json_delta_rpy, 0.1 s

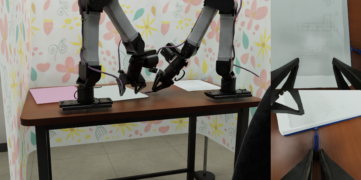R 194 -40 25, 22 63 -75, 97 -15 16, 15. L 163 99 22, 50 7 -86, 18 -98 2, 69. Camera -1090 428 299, 94 -27 -20, -28 -96 0

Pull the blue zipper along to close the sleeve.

{"right": {"position": {"x": 12.0, "y": 2.4, "z": 0.3}, "grip": 0.12}, "left": {"rotation": {"roll": 0.0, "pitch": 0.3, "yaw": 0.0}, "grip": 0.79}}
